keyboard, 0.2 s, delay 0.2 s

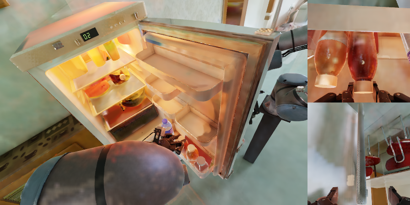R 234 568 363, -24 50 -83, 96 0 -28, 88. L -22 675 388, 68 50 53, -62 1 79, 35. Camera 808, -18 68 71, 97 25 0

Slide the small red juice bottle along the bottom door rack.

R> x1 L> z18
